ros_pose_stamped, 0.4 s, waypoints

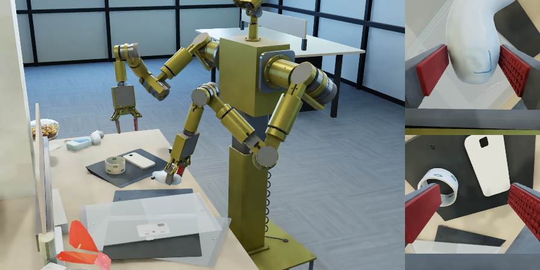R 510 -211 162, 1 23 -97, -100 4 0, 72. L 495 244 116, 18 -27 -94, -88 -48 -3, 56. Base. Camera 1152 1706 872, -44 -83 -34, -88 47 0
right_pose: {position: {x: 0.5098, y: -0.2109, z: 0.1624}, orientation: {x: -0.690, y: 0.715, z: 0.080, w: 0.085}}
right_gripper: {position: 0.0719}
left_pose: {position: {x: 0.4950, y: 0.2441, z: 0.1160}, orientation: {x: 0.848, y: -0.503, z: 0.150, w: 0.071}}
left_gripper: {position: 0.0558}
base: {forward: 0.0000, left: 0.0000, turn_left: 0.000}

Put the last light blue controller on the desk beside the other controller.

right_pose: {position: {x: 0.4966, y: -0.1120, z: 0.1784}, orientation: {x: -0.706, y: 0.696, z: 0.091, w: 0.093}}
right_gripper: {position: 0.0789}
left_pose: {position: {x: 0.4867, y: 0.0992, z: 0.1261}, orientation: {x: 0.790, y: -0.594, z: 0.128, w: 0.083}}
left_gripper: {position: 0.0388}
